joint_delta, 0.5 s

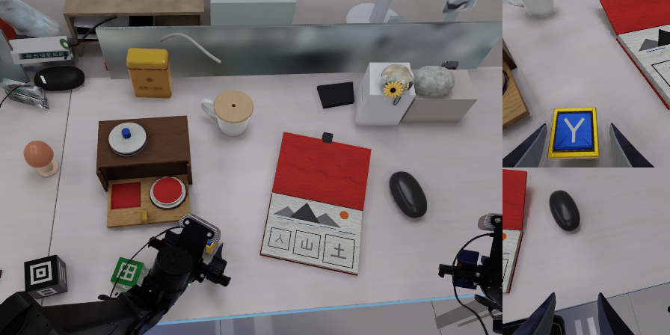R joints -38 55 51 -49 -18 -22, 233 -430 170, 63 -14 -77, -21 -98 0, 39. L joints -41 103 37 36 -10 -6, 338 28 29, 73 -45 -51, -53 -85 -1, 60. Camera 30 15 865, 49 -9 -86, -7 -100 7

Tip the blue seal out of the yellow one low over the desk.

R500500500500500500501 L505513498520505502501
